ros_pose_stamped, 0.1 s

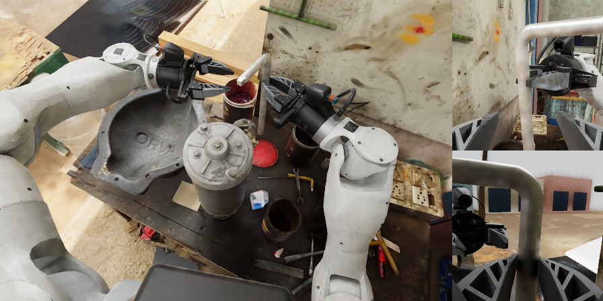R 494 -31 368, 59 81 3, 81 -59 -1, 17. L 495 66 357, -2 -100 4, -100 2 4, 49. Camera 86 -7 797, 46 8 -89, 18 -98 0
right_pose: {position: {x: 0.4938, y: -0.0313, z: 0.3676}, orientation: {x: -0.623, y: -0.314, z: -0.638, w: 0.327}}
right_gripper: {position: 0.0167}
left_pose: {position: {x: 0.4952, y: 0.0655, z: 0.3567}, orientation: {x: 0.495, y: -0.486, z: 0.495, w: 0.524}}
left_gripper: {position: 0.0494}

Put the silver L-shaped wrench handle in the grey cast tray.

right_pose: {position: {x: 0.4920, y: -0.0280, z: 0.3756}, orientation: {x: -0.612, y: -0.314, z: -0.647, w: 0.329}}
right_gripper: {position: 0.0000}
left_pose: {position: {x: 0.4953, y: 0.0655, z: 0.3571}, orientation: {x: 0.494, y: -0.486, z: 0.495, w: 0.524}}
left_gripper: {position: 0.0480}
